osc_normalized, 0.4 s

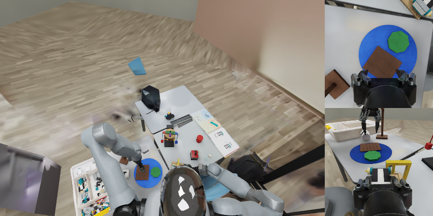R 326 -55 42, 12 85 -51, 99 -14 0, 52. L 319 236 88, -5 -6 -100, -79 -60 8, 82. Camera -56 63 1292, 64 2 -77, 5 -100 1

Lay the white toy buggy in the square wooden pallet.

[0.104, -0.020, -0.021, 0.001, 0.005, 0.003, 0.78, 0.000, 0.000, 0.000, 0.000, 0.000, 0.000, -0.65]
